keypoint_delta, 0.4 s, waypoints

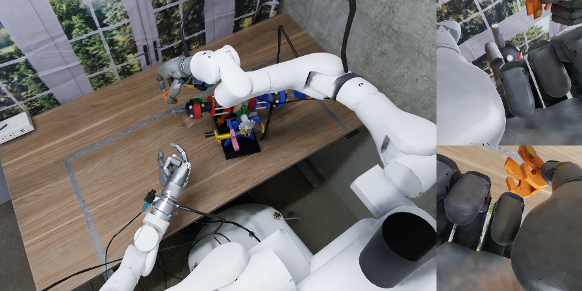R -153 765 605, -14 98 -12, 30 -8 -95, 21, tips -56 -139 234, -56 -170 236, -24 -130 145, -1 -129 144, 15 -131 138. L -167 893 497, -52 -16 84, 78 -48 39, 33, tips -56 148 222, -57 189 222, -26 152 124, -7 162 127, 13 158 114. Camera 1093, 0 87 50, 100 0 0

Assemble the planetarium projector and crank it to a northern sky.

R456532492508498480496501520i500500500r500500500l500500500 L500500500503498502496502498t500500500i500500500m500500500
